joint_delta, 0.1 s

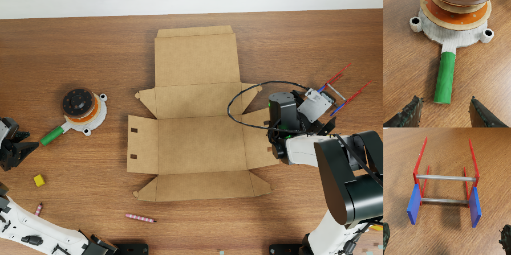R joints 12 106 38 26 56 35, 386 -308 62, 58 -72 -37, -77 -64 4, 94. L joints 56 125 89 -69 48 104, 299 481 65, 53 -55 -64, -67 -74 8, 43. Camera 17 12 867, 36 3 -93, 0 -100 -3

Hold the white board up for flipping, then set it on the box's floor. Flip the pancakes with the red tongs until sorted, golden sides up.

R500497503506513502500 L488550553453530589501
